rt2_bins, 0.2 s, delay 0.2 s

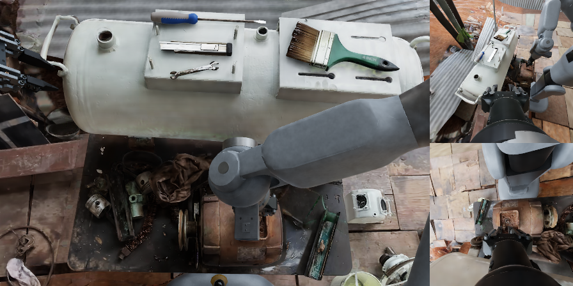R 261 -87 194, -1 -20 -98, 7 98 -20, 20. L 439 292 501, 15 -56 -81, -96 -26 0, 42. Camera 102 17 1013, 38 0 -92, -1 -100 0

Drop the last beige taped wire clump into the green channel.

0 128 127 127 126 128 128 255 128 128 128 128 128 128 148
